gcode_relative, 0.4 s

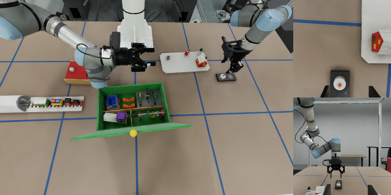R 411 84 270, 1 100 0, 100 -1 0, 74. L 339 543 93, 0 1 -100, -100 -5 0, 76. Camera 804 7 707, -41 7 -91, 6 100 5

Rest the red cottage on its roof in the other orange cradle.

T1 G91 G1 X0.0 Y0.0 Z0.0 A0.0 B0.0 C0.0 S73.6
T2 G91 G1 X-15.2 Y-16.3 Z6.6 A0.0 B0.0 C0.0 S76.5
